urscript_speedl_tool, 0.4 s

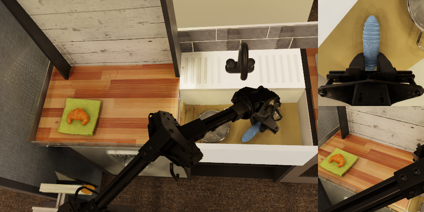R 142 766 280, 6 100 1, -66 4 75, 20. Camera 700, -15 90 41, 99 17 0

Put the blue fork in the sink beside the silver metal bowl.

speedl(in_tool([-0.006, -0.003, 0.017, 0.00, 0.00, 0.00]), a=5)
rq_move(234)
